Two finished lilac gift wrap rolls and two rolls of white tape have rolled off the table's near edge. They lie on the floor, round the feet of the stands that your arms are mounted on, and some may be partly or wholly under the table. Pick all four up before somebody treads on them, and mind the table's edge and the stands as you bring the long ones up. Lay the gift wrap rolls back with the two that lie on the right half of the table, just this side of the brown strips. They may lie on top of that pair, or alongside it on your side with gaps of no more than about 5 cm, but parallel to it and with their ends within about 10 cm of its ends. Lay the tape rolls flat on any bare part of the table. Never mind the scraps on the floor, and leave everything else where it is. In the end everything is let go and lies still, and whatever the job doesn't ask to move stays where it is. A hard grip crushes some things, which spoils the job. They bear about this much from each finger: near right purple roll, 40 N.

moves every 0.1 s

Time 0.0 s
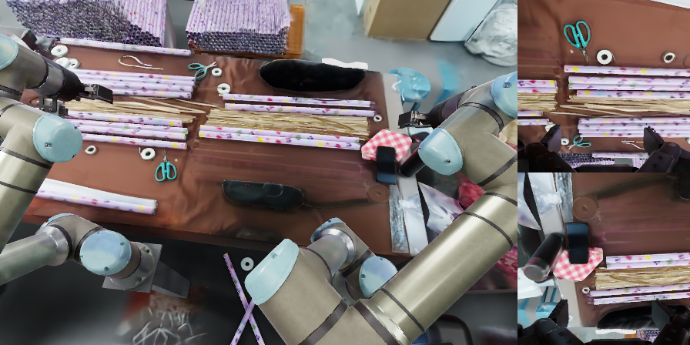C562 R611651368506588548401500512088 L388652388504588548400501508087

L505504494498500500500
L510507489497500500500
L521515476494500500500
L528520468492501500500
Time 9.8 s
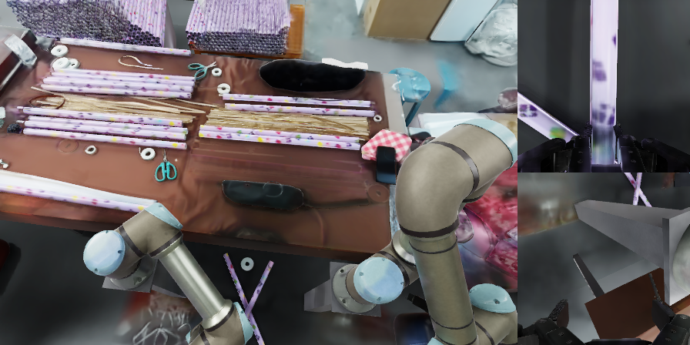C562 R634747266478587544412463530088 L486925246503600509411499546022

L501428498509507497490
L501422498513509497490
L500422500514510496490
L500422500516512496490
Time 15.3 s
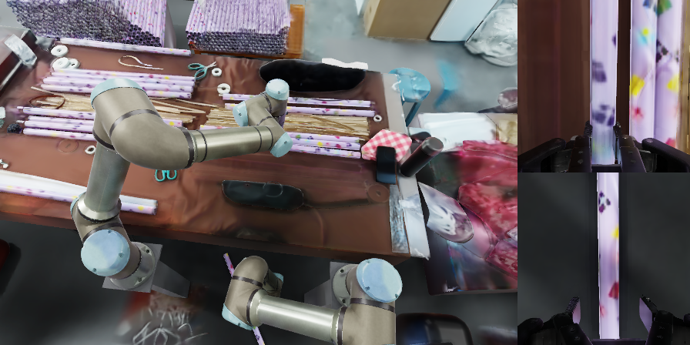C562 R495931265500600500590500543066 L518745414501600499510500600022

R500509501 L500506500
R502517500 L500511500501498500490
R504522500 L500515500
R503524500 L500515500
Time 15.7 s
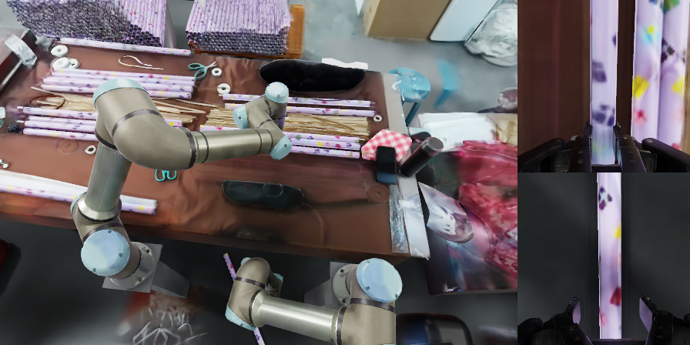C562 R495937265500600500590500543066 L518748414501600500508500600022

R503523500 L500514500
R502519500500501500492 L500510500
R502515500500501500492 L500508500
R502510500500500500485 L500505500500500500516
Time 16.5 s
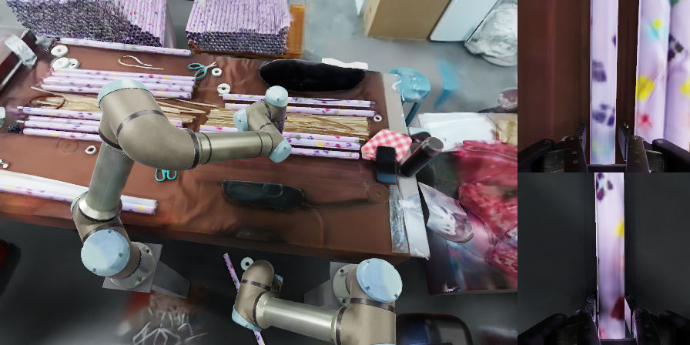C562 R495944265500600500590500543028 L518752414501600500508500600038

R502501500500500500478
R501500500500500500487
R501500499500500500487
R501501499499500500487
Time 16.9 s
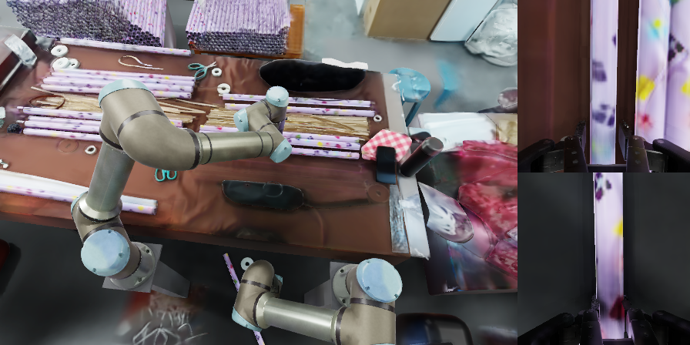C562 R495944265500600500590500543023 L518752414500600500508500600039

hold
hold
hold
hold
R501494500 L500491500
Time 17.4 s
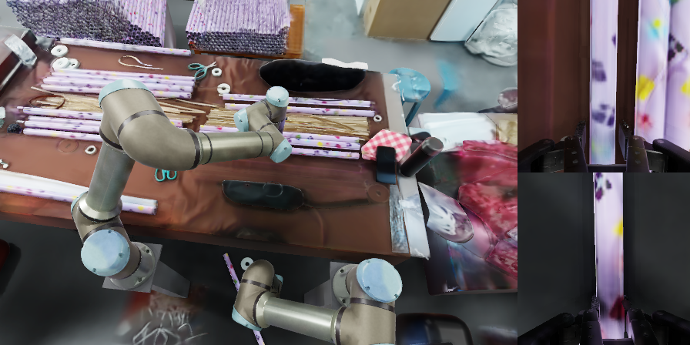C562 R495944265500600500590500543023 L518752414500600500508500600039

R501488500 L501482500
R500476500 L499464499
R498469500 L497452498499499499500
R498457499501498497490 L480444490495495499500
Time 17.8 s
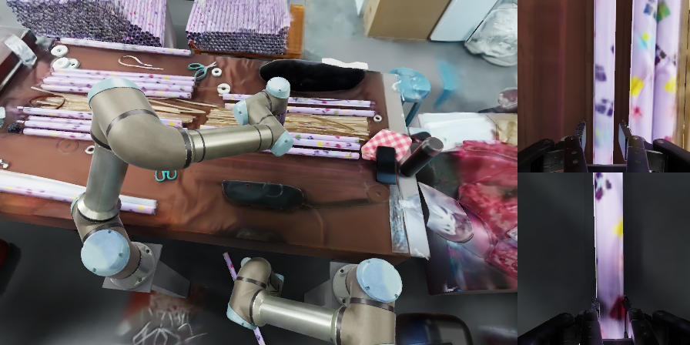C562 R496936265501600500590500543023 L517739413500600499507501600039

R497450499501496495490 L466444482492491500500
R495442499501492491490 L448454472489487501510
R495439500500490490490 L442466468487485501510
R495438501499488487490 L436479465485483501519
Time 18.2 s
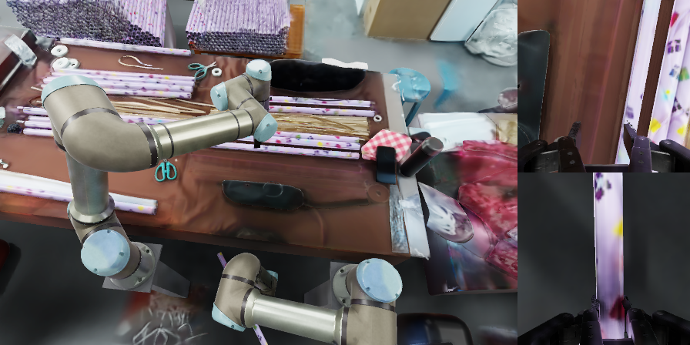C562 R495915265512599501585489552023 L499724403500599485491515598049

R496438502498488486490 L435484464485482501510
R495439503497487486490 L434489463486482501519
R496439503497486486490 L434491463486482501510
R496439504497486486490 L434494463486482501519
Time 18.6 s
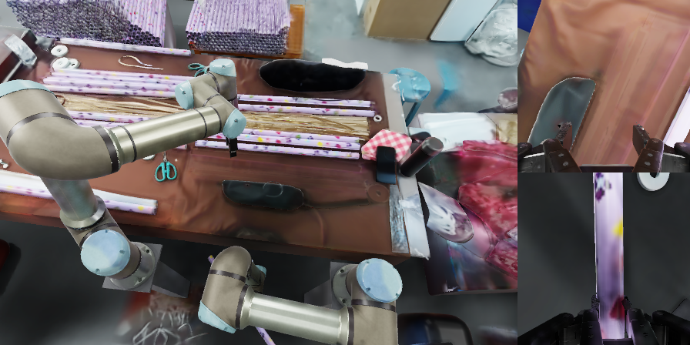C562 R494892266530595502572476566023 L475720389505594467468533589068

R496438504496485486490 L434495463486481501511
R496438505495485486490 L435497462486481501520
R496439505495485486490 L435498462487481501511
R496439506495486486490 L436499461487481501509
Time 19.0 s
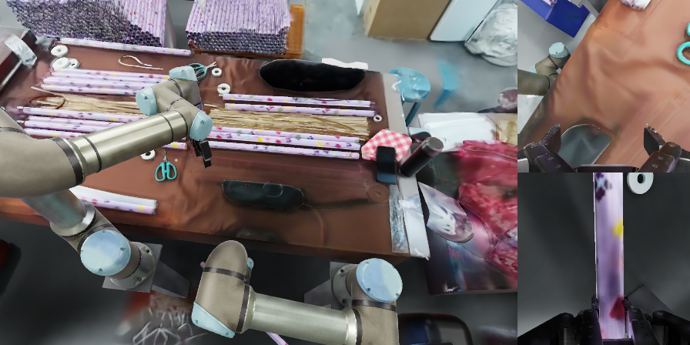C562 R493870267547588504553468579023 L451720375513587453448546572088

R496439506495486487490 L435499461487480501500
R496438507494486488490 L436501461487479502500
R496439507494485488490 L436502461488479502500
R496439508493486489490 L438503460489478502500
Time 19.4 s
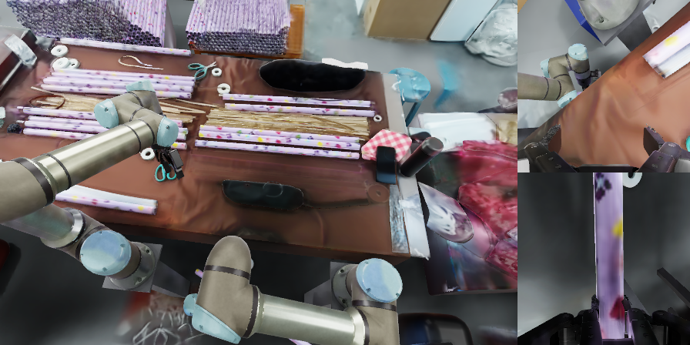C562 R492850270559581507534467588023 L431720362523580445433554551087

R496439508493486490490 L438504459489477501500
R495439509493487491490 L439506458489475501500
R496439510492486492490 L439508458490475501500
R496440511491487493490 L441512457490473502500
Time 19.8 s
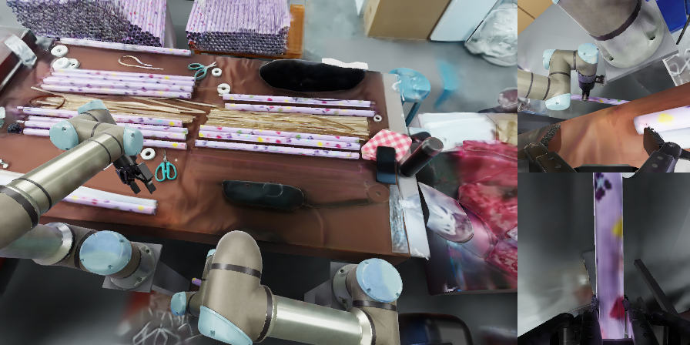C562 R490825273568573511512474596023 L405723345541572444420558516087

R497440513491488494490 L442515457491471503500
R500441514491489496490 L444521457491469503500
R501441515490490498490 L445525458491469503500
R504441515489491500490 L447531458491468502500
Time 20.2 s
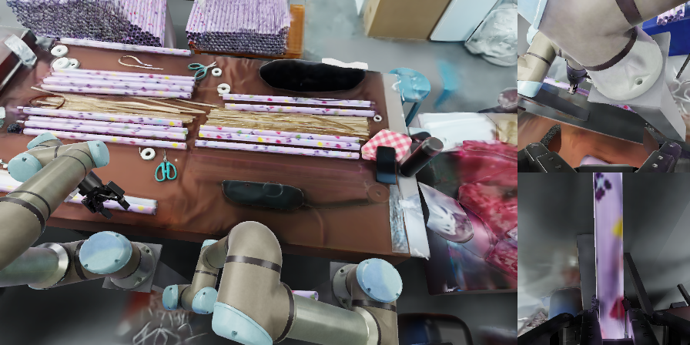C562 R490803278570571512497486599023 L385731329559568456420555477087

R506441516490491500490 L449534458492468503500
R509441516490492502490 L452538458493467503500
R510442516490492503490 L454541459492467504500
R512443516490493505490 L458546460492468504500
